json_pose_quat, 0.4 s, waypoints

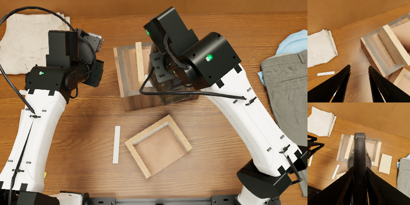R 350 -15 334, 51 14 -85, 30 -95 3, 26. L 393 195 238, 57 -16 -80, -34 -94 -5, 43. Camera 27 23 907, 35 0 -94, -2 -100 -1
{"right": {"position": [0.350, -0.015, 0.334], "rotation": [0.028, -0.950, -0.151, -0.274], "gripper": 0.026}, "left": {"position": [0.393, 0.195, 0.238], "rotation": [0.029, 0.934, -0.174, 0.312], "gripper": 0.043}}

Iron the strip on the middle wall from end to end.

{"right": {"position": [0.345, 0.051, 0.334], "rotation": [0.035, -0.932, -0.154, -0.325], "gripper": 0.000}, "left": {"position": [0.394, 0.290, 0.165], "rotation": [-0.058, 0.950, 0.124, 0.281], "gripper": 0.042}}
